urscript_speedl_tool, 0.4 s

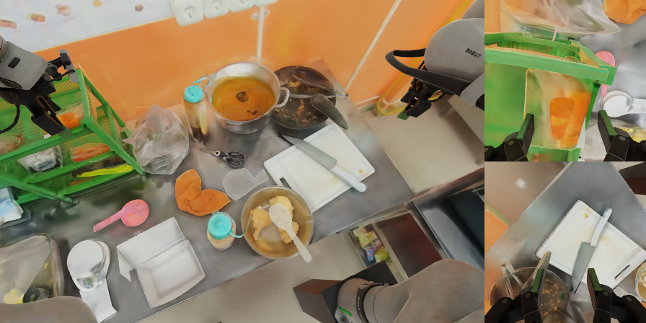R 460 576 429, -1 100 0, -39 -1 -92, 58. L -442 512 339, 0 100 0, 55 0 -83, 79. Camera 878, 0 91 41, 100 0 0

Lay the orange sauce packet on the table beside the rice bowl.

speedl(in_tool([0.000, 0.000, 0.000, 0.00, 0.00, 0.00]), a=5) # right
rq_move(91) # right
speedl(in_tool([0.001, 0.000, 0.000, 0.00, 0.00, 0.00]), a=5) # left
rq_move(143) # left
